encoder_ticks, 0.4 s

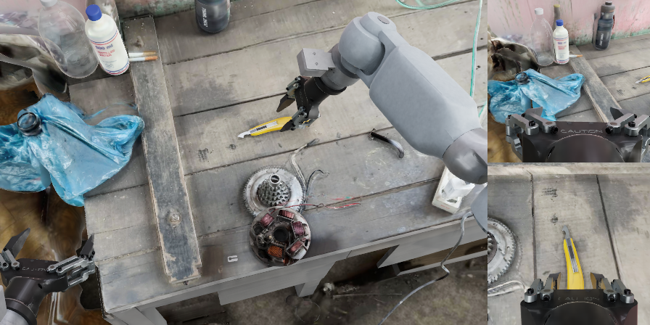R joints -4 72 -21 39 -12 -8 -67, 645 -115 29, 12 42 -90, 99 -9 10, 47. L joints 101 -40 -54 -127 -51 31 2, 421 310 218, 79 -25 -56, -30 -95 0, 101. Camera 111 87 1006, 42 -9 -90, -22 -98 0
2006,2865,1809,2486,1917,1962,1283,47,3196,1595,1437,598,1466,2404,2069,101

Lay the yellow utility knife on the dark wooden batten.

2009,2878,1805,2461,1913,1971,1290,0,3196,1595,1437,598,1466,2404,2069,101
